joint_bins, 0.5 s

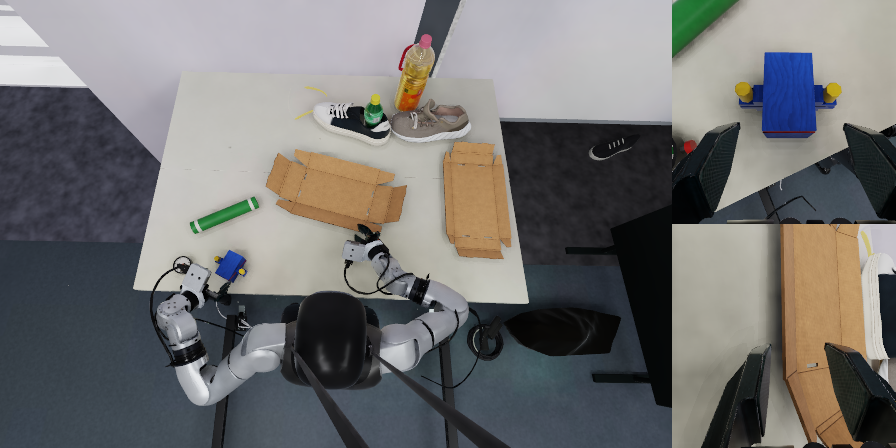R joints -41 -58 60 -32 8 44 -1, 323 -61 45, 72 45 -53, 64 -14 76, 35. L joints 35 46 58 -25 -21 45 -71, 156 322 81, 66 -29 -70, -39 -92 1, 72. Camera 14 4 1000, 33 0 -95, 6 -100 2

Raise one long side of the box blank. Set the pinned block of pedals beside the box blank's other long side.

124 140 132 145 124 123 129 111 119 121 104 136 138 116 141 226
